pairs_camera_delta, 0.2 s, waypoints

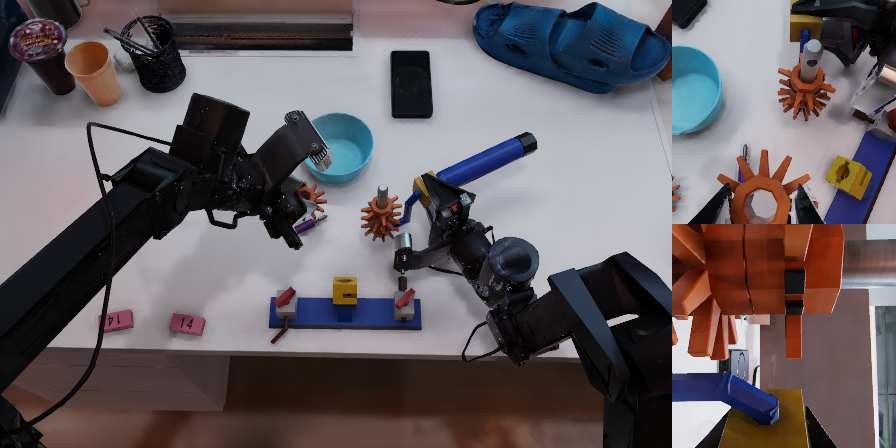R 132 -52 867, -48 -77 42, -4 -46 -89, 34. L -42 -35 771, 60 5 80, 50 76 -42, 30. Camera 843, -3 -46 -89

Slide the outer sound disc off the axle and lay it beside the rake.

R: position x=+0 y=+0 z=+0 rotation rx=+0.0 ry=-0.1 rz=+0.0 grip=-11 | L: position x=-25 y=+9 z=+13 rotation rx=+1.7 ry=+1.7 rz=+0.0 grip=-11
